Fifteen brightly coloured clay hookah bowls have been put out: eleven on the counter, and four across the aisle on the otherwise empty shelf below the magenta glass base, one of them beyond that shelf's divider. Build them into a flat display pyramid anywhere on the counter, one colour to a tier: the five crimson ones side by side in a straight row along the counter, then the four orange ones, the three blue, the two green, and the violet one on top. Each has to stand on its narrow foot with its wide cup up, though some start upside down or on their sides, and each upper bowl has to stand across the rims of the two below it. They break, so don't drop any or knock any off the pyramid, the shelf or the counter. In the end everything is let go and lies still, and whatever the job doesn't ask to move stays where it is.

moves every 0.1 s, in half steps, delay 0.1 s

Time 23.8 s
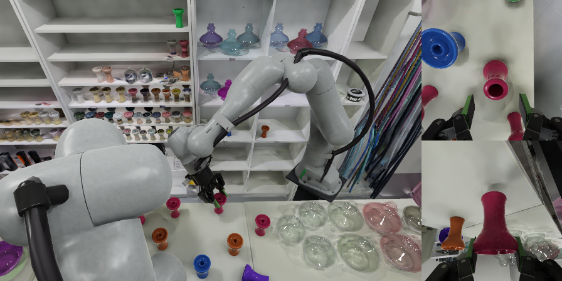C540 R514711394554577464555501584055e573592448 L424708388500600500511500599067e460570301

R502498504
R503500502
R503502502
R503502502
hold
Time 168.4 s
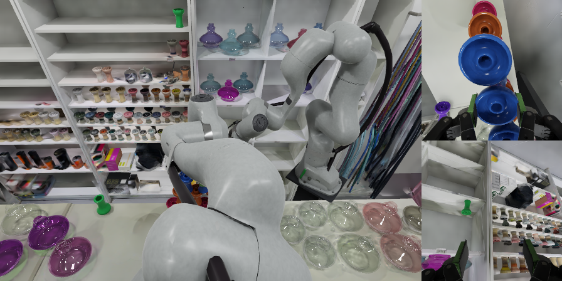C540 R522705486468575557413501450080e619569459 L496676396499600500519500598055e507581280

hold
hold
hold
hold
R497506508 L503498499500500500525
R497510515500502500500 L503498499500500500525
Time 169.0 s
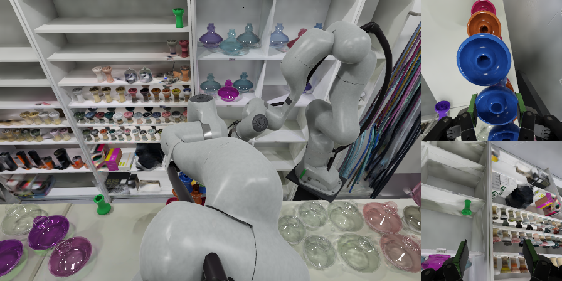C540 R522705486468575557413501450080e618569459 L496677396500600500519500598055e507581280

R495522533500504500500 L503496499500500500525
R494534549499506502500 L501496498500500500518
R491546564498508503500 L501488498499500502506
R489558573498510503500 L499478497
R488564579496510502500 L498462496
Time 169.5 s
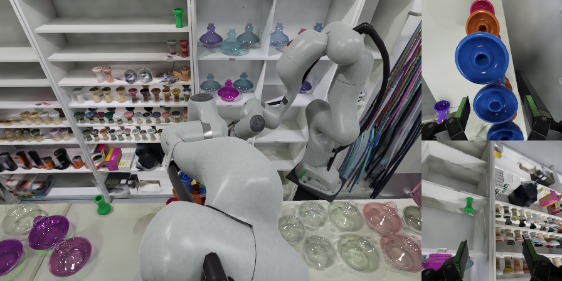C540 R521708493469574560413502451080e613570458 L496676397500600500519500598080e507580280

R487566580496510502500 L495448494
R485568579496510502500 L471446493498496506500
R486566578497512505500 L448448491499492509500
R487566576497512505500 L420468489500488514488
R487566576497512505500 L402484487499486519488
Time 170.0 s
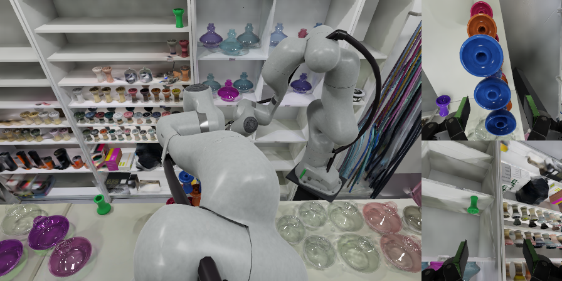C540 R519719510471572563410503457080e596576457 L493667398502600501517499599079e506580280

R489566577495512504500 L392502485498484521489
R488566579495512504500 L386516483499484523500
R489566580495514504500 L383524484499482523500
R490566578497514505500 L382526485500484524500
R490568575497516505500 L381526487500484524500
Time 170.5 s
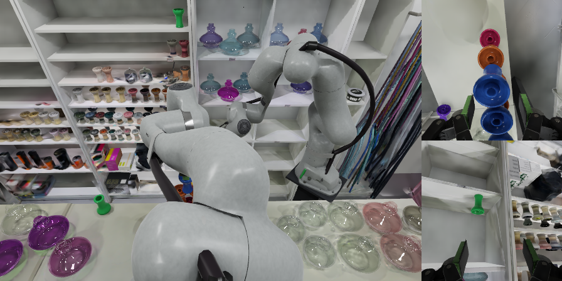C540 R517727524474570567408503462080e582584458 L479669398498600500509500600067e505579282

R488568574497516505500 L382528488500486524500
R488570571497516505500 L382528488499488523500
R487570573497516505500e443566548 L384528489500490522500
R488570574496516507500e450566553 L386526490499490519500
R489570577496516507500 L387526491499492516500
